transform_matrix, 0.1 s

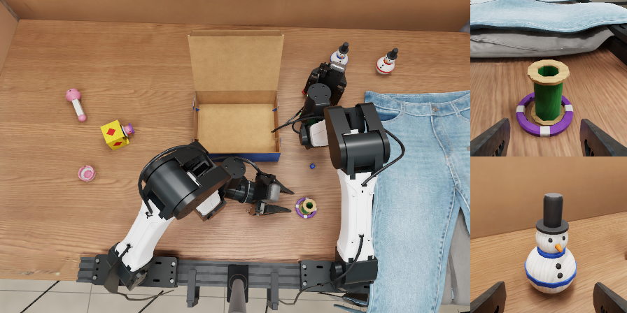R 565 -259 59, 90 -42 -11, -42 -91 1, 55. L 179 -123 39, -17 -96 -20, -99 17 1, 46. Camera -8 6 910, 33 1 -94, 3 -100 0
right matrix: 0.101 -0.419 0.902 0.565 -0.035 -0.908 -0.418 -0.259 0.994 0.011 -0.107 0.059; gripper: 0.055
left matrix: -0.029 -0.985 -0.167 0.179 -0.200 0.170 -0.965 -0.123 0.979 0.006 -0.202 0.039; gripper: 0.046

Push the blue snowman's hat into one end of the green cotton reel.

right matrix: 0.067 -0.421 0.905 0.587 -0.029 -0.907 -0.420 -0.272 0.997 0.002 -0.072 0.062
left matrix: -0.034 -0.985 -0.170 0.174 -0.189 0.174 -0.967 -0.145 0.981 -0.001 -0.192 0.035
